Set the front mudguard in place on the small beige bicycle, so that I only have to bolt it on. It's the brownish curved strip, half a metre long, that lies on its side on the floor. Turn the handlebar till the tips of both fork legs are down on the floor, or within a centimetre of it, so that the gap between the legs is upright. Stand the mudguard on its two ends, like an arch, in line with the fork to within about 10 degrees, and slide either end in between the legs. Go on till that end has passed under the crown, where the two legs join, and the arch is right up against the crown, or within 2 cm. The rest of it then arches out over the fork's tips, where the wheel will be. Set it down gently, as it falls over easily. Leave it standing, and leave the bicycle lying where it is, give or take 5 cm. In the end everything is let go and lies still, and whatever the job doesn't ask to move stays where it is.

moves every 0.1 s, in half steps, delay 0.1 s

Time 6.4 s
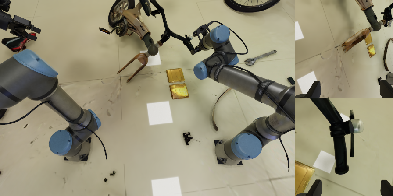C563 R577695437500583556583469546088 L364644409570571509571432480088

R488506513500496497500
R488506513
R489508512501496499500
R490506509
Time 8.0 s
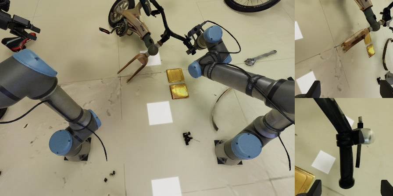C563 R573698442499582557580467549088 L364644409570570508570432479088

R496502504
R496502504
R496502504
R496502504
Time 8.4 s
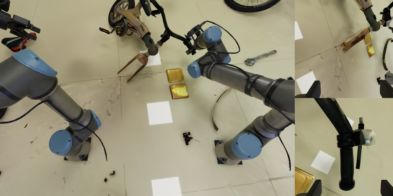C563 R572699442499582557580466550087 L364644409570570508570432479088

R496502504
R496502504
R497500503
hold
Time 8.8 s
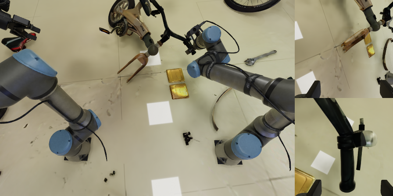C563 R572699443499582557580466550087 L364644409570570508570432479088

hold
hold
R498508507500498500478
R499520514500498500478
R499528517500498500478
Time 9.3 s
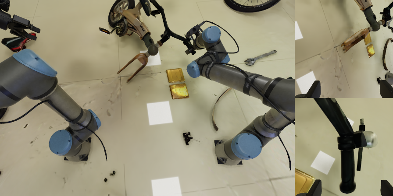C563 R571701444499582557579466550073 L364644409570570508570432479088

R501526516500500500493
R501524516
R502526517
R500528518
